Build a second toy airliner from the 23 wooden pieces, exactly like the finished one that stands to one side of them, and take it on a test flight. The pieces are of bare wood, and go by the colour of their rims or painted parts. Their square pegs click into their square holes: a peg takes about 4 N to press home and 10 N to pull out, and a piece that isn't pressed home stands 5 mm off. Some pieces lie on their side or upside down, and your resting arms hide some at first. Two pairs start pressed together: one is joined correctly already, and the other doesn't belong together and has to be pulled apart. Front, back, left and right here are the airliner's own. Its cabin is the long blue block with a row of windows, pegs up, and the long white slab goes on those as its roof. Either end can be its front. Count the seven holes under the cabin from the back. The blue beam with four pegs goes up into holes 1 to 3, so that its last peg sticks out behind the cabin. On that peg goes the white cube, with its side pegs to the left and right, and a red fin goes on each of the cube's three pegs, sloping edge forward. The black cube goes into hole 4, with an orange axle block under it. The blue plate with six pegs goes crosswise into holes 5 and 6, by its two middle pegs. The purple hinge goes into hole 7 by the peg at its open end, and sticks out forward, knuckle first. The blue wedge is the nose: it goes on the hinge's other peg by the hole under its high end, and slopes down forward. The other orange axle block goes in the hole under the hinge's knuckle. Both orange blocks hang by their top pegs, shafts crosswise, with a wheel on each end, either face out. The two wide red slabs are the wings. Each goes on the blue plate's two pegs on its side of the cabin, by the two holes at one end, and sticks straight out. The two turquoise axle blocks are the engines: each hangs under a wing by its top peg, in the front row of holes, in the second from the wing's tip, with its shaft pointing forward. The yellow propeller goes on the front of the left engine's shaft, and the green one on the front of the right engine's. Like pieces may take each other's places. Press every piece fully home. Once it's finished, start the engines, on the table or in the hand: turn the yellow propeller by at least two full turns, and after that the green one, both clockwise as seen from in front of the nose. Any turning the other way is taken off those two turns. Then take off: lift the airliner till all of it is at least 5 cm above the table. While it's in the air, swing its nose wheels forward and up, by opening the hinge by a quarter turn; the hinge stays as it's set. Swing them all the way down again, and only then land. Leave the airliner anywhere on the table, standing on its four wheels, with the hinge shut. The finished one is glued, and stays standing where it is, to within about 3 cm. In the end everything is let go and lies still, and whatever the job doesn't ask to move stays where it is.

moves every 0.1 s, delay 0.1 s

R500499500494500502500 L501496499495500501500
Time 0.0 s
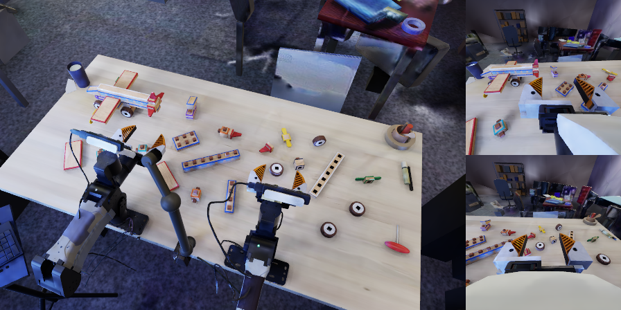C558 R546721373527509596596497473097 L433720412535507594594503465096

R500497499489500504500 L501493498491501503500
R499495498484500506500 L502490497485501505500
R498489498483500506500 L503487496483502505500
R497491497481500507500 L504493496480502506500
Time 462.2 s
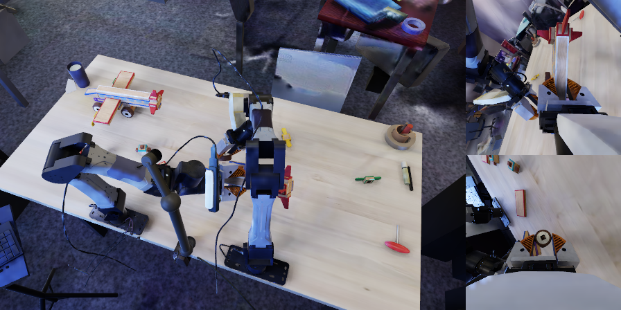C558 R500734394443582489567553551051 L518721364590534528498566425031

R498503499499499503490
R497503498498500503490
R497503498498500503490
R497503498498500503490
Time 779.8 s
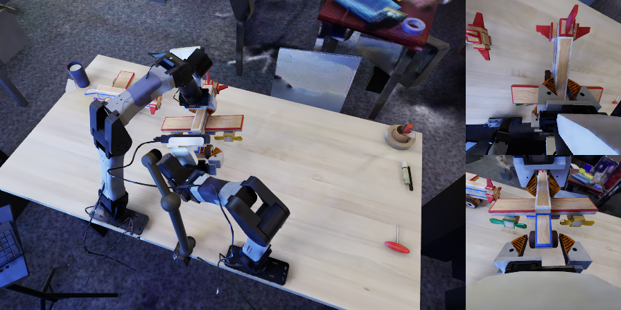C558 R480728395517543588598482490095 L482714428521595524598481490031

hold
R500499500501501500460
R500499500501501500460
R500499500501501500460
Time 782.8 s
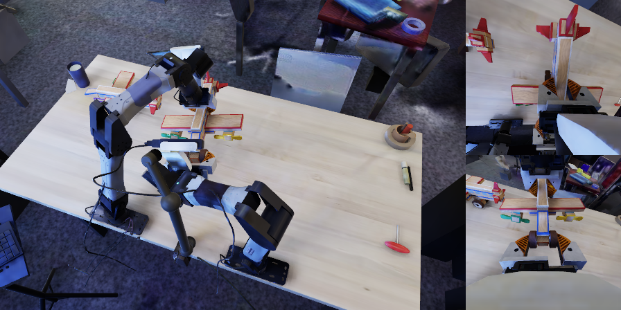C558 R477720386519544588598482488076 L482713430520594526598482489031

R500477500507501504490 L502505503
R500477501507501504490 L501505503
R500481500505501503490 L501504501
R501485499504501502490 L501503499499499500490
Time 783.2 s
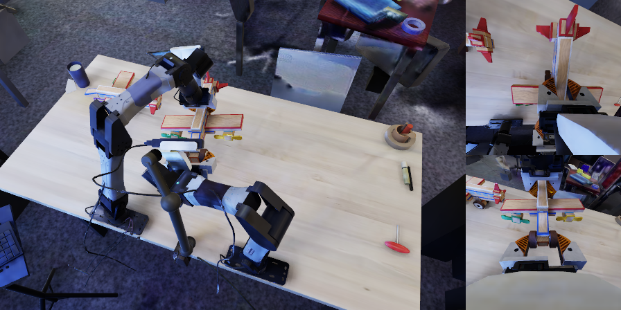C558 R477719386518544588598482488076 L482713429520594526598482489031

R501488499503501501490 L501503498
R501491499502500501490 L500502497498500499490
R501494498501500500490 L500502496
R501494498 L499502496
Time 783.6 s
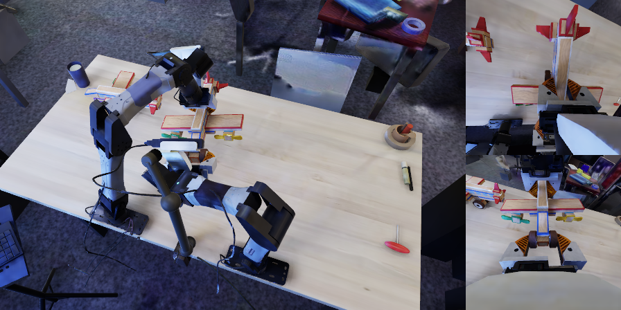C558 R478719386519544588598482488076 L482714429521594526598482490031

R501494498 L500502496
R500494498 L499502496
R501494498 L500502496
R501494498 L500502496
R500494499 L500501496
R500494499 L499501497
R500494500 L499500498
R499494501 L499499498
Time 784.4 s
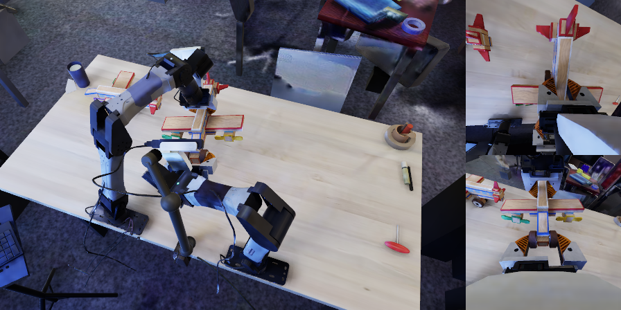C558 R478719385519544588598481489076 L482714429521595524598481490031

R499494502 L499498499
R499494502 L498498500
R499494502 L498498500
R499494502 L498498500
R499495502 L499498499
R499495502 L499498499
R499495502 L499498499
R499495502 L498498500
R499495502 L498499500
R499496502
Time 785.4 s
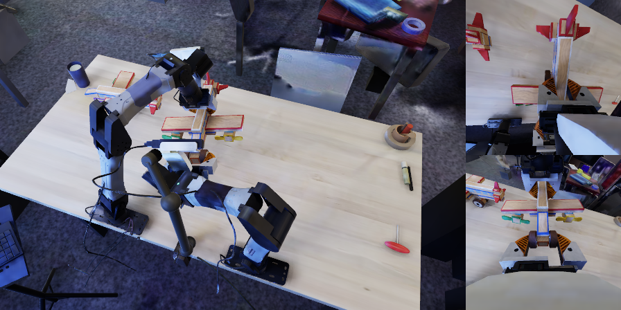C558 R478719385518544588598481489076 L482714428521595524598480490031

R499497502
R500497502
R500497502
R501506499498500498490 L499500495498501501490
R503514496495499496490 L498498490496501500490
R505521496493499495490 L497499484494502500490
R508529497492499494490 L495499477491502501490
R509530500493499495490 L495501474490503501490
R508532501494499495490 L494502472489503502490
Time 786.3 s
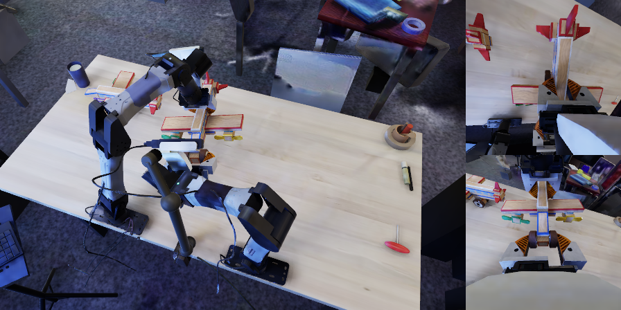C558 R478719385518544588598481489076 L482714428522595524598480490031

R510533505495500496490 L494503470488503502490
R511533508496501496490 L495504467487503502490
R512532511496501497490 L496506463485504502490
R512530513496501497490 L495508460483504503490
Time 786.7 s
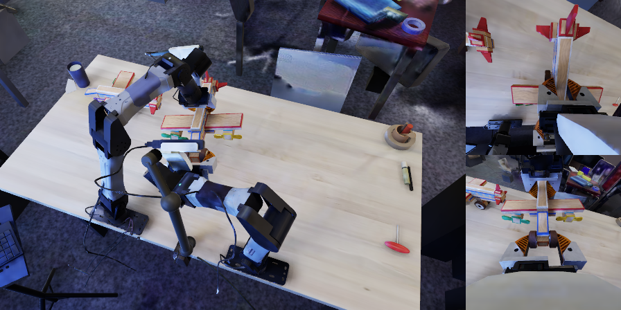C558 R478720387517542589598482489076 L482713430521594527598481490031

R511528515497502498490 L493510457482504504490
R510526517497502499490 L491512453480504505490
R509523520498502501490 L490514450479504506490
R508519522499502502490 L490517447478505507490
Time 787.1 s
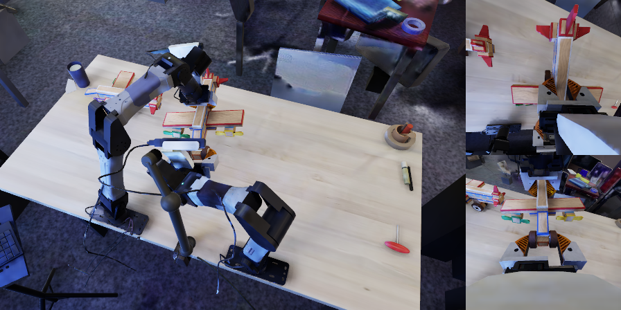C558 R479721390518540590598482488076 L482712433523592531597479490031

R507515524500502503490 L490519445476505507490
R506510525501502504490 L489521442475505508490
R505509521501502504490 L489522439473505508490
R504508517501502505490 L489523436472506508490
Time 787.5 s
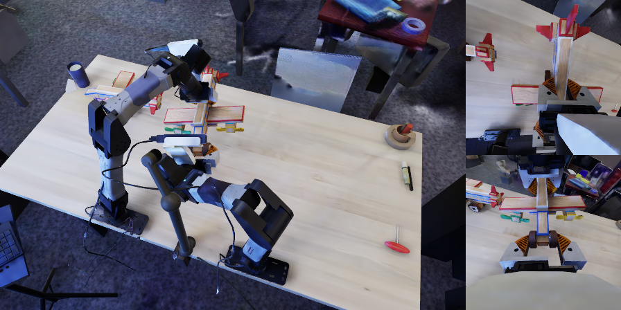C558 R480722394519540590597481488076 L483711437523590536597479490031

R503508514501503505490 L488524433471506509490
R503508514501503505490 L489525432471506509490
R503508514501503505490 L489525432471506509490
R503508513501503505490 L489525432471506509490
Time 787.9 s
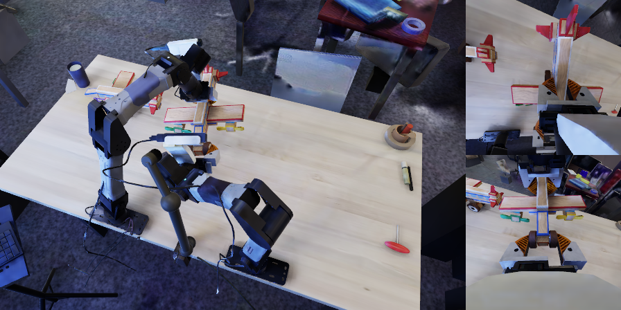C558 R480722394519540590597480489075 L483711437523590537597479490031

R504508513501503505490 L489525432471506509490
R504508513501503505490 L489525432471506508490
R504508513501503505490 L489525432471506508490
R504508513501503505490 L489525432471506508490
R504508513501503505490 L489525432471506508490
R503508513501503505490 L489525432471506509490
R504508513501503505490 L489525432471506509490
R504508513501503505490 L489525432471506508490
R504508513501503505490 L489525432471506508490
R504508513501503505490 L489525432471506509490
R500500500500500500490 L500500500500500500490
hold
L500501498
L500502496
R504510499497500497490 L499500490496501500490
R506519496493499495490 L498499484494502500490
R509526497492499494490 L497500475491503500490
R513533498491500493490 L495502467488504501490
R513534502493500494490 L495504463486505502490
R514534506494501495490 L495506461485505502490
R514533510495501496490 L494509458483505503490
R513530514496502498490 L492512454481506504490
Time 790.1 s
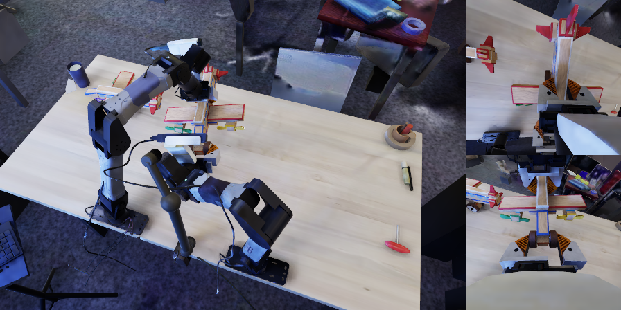C558 R481723395519540590597479488075 L483710438524589538597478490031

R511525517498502500490 L491514451480506505490
R510518519500502502490 L490517448479506506490
R507509521503502504490 L489519449478506507490
R504501523505501506490 L489522453480505508490
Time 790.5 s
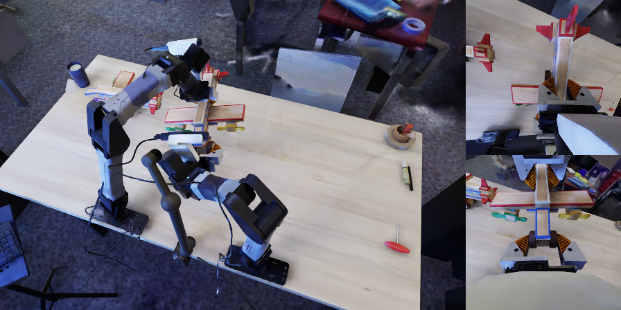C558 R483727399521541589597477487075 L483710435526590534597476489031

R503496523506501507490 L490522464484504509490
R502492526507502508490 L489522470486503508490
R500487527509502510490 L488525468484503509490
R498481529510502511490 L487527467483503510490
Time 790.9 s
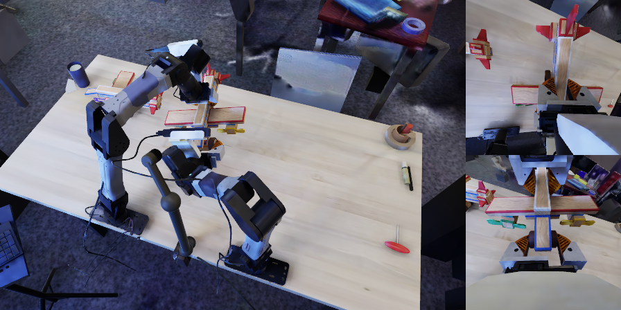C558 R484727403522540589596477487076 L484710434527590533596476488031

R496480526510501511490 L486527464482503510490
R495480523509501511490 L486528462481503510490
R495480520509501511490 L486529460481504511490
R494480519509501512490 L486530459480504511490
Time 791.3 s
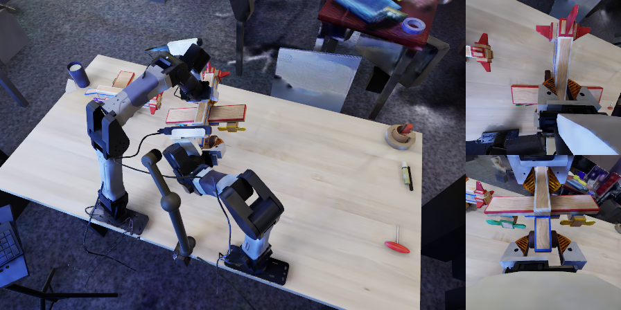C558 R485727405522539589596476487076 L484709436527589536596476488031

R494485517508501510490 L487526468484503510490
R494489516506500509490 L489523474487502508490
R494491514505500508490 L490520480489501508490
R494493513504500508490 L491519482490501507490
R494495512504499507490 L491517484491501507490
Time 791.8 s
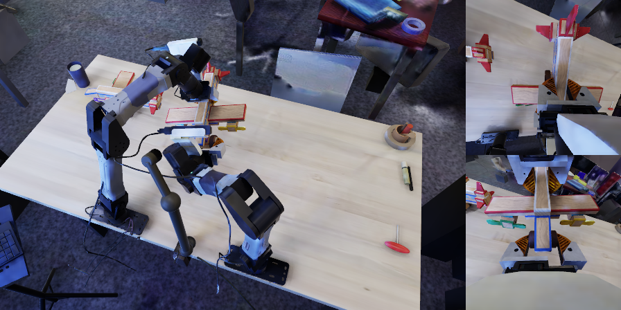C558 R485727405522539589596477487075 L484709436527589536596476489031

R494497511503499507490 L492516487492501506490
R494498511502499506490 L492514489493500506490
R494500510502499506490 L492513492494500506490
R494501509501499506490 L492512494495500505490
R494502508501498505490 L493511496496500505490
R494503508500498505490 L493510497497499505490
R494503508500498505490 L493510497497499505490
R494503508500498505490 L494510496496499504490
R494503508501498505490 L494510496496500504490
R494503508501498505490 L494510496496500504490
R495502507501499505490 L495510496496500504490
R496502505500499504490 L496510495496500504490
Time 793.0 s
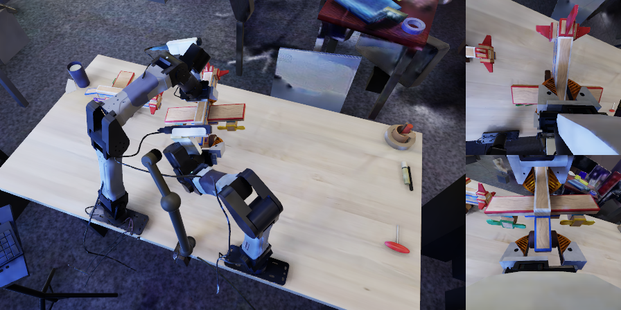C558 R484728406520539590597478488075 L483709437525589538597477490031

R498501503 L498510493495501503490
R499501502 L500509493495501502490
L500508493495501501490
L501506492496502501490
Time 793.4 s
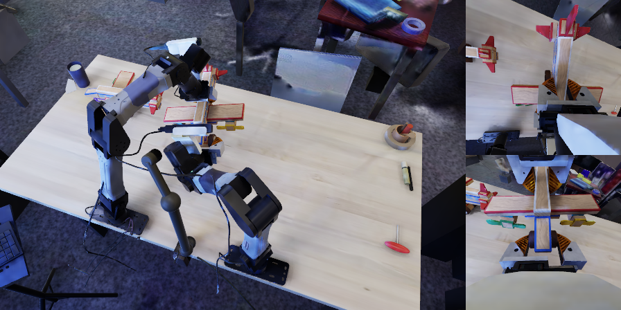C558 R483729407518540590597480489075 L482710438523589538597479491031

R501498501 L501505492496502501490
R501498501 L501504492496502501490
R500506497498500499490 L503497501501500499490
R500515493494498497490 L505488509505499497490
R500524489491496495521 L506481518510498495490
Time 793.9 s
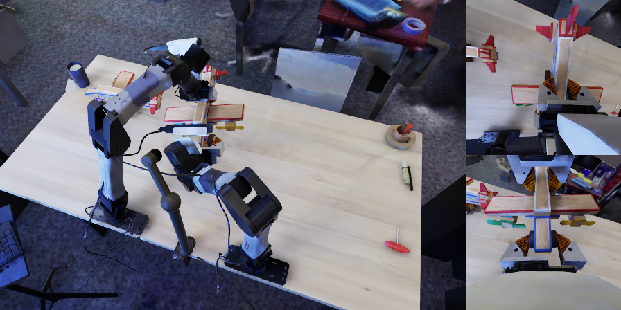C558 R483729407518541590597480489075 L482710438523590538597479491031

R500533486488495493521 L508473526513497493490
R499528479488495493519 L508474525513497493490
R498529468486494490500 L511472527514497491490
R497527458485494489500 L514471527515498491490
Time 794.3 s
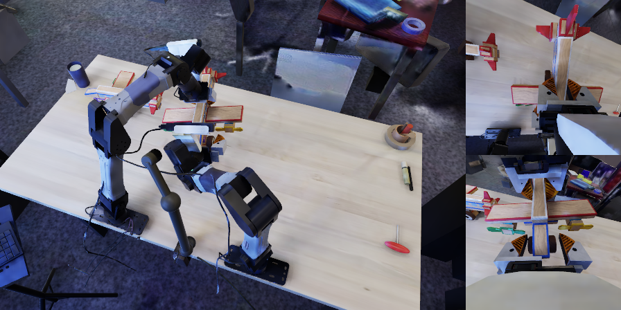C558 R482726409517538591598485488095 L481711437521591536598481491031

R498521451486494488500 L514471526515498491490
R498514446485493487500 L514477527516502495490
R499511444483492484500 L514484528517505500490
R505518453483493483500 L514485527516505500490
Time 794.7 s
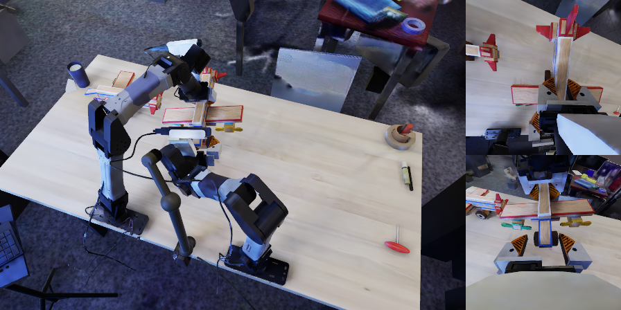C558 R477721401512539591599489492095 L481711437521591537598481490031

R510515456482491480500 L517493524514506502490
R515512456480489476500 L522499521513507503490
R514508456480487476500 L523501520513507503490
R518501459482488477500 L525502518512507502490
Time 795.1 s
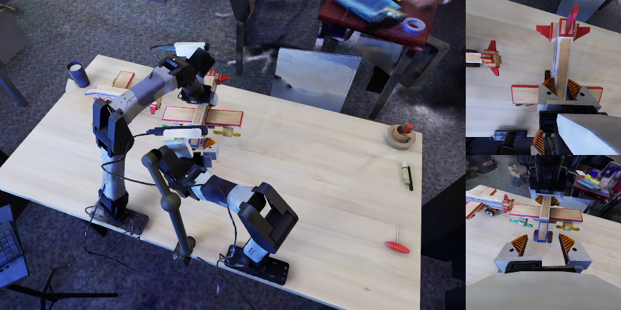C558 R475713395508541591599487497095 L483716438516592537598490482031

R525504461483489477500 L525502518512506501490
R529510464482490476500 L524503518511504500490
R534512469484494478500 L524507517510503500490
R538514475487498480500 L525510515509503499490
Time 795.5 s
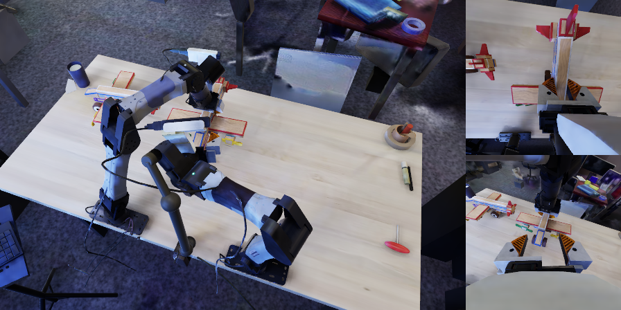C558 R479699390506540591599485501095 L487722436513593535597495475031

R536519478487500481500 L523508515509502499490
R536525482489503482500 L519510515510501498490
R534529485490504482500 L515511516510500497490
R532532485490504483500 L512511517510499497490
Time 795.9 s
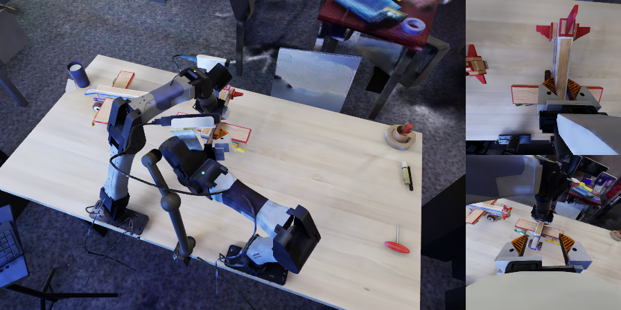C558 R486693389510538592599485496095 L491729434512594533596498471031

R528535485489503483500 L512504519510499496490
R523542484488502483500 L513495521511499495490
R519549484487501484500 L514490521512499495490
R517552484487500484500 L512490520511499495490
